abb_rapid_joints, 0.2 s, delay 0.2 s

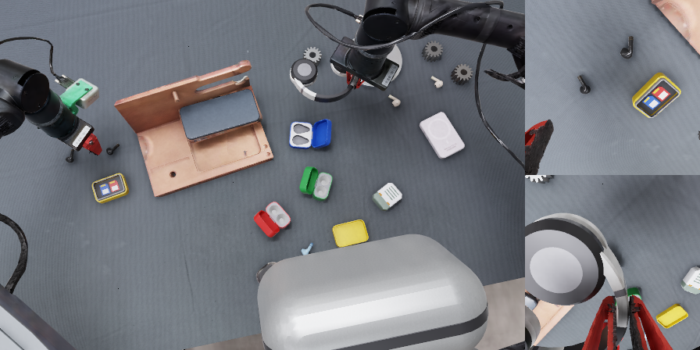R joints 43 153 -89 1 -91 108, 503 -163 207, 0 0 -100, -67 -74 0, 7. L joints -38 138 -103 3 86 8, 528 373 154, 0 0 -100, -68 -73 0, 98. Camera 165 84 1024, 24 -5 -97, -21 -98 0
T_ROB_R: MoveAbsJ [43.4,153.0,-88.9,1.3,-90.7,107.6], vmax, fine, tool0;
T_ROB_R: g_MoveTo 7.3;
T_ROB_L: MoveAbsJ [-37.5,137.8,-103.0,2.9,85.5,7.9], vmax, fine, tool0;
T_ROB_L: g_MoveTo 98.4;

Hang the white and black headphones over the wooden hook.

T_ROB_R: MoveAbsJ [42.2,155.3,-94.5,12.3,-82.3,119.1], vmax, fine, tool0;
T_ROB_R: g_MoveTo 0.0;
T_ROB_L: g_MoveTo 98.8;
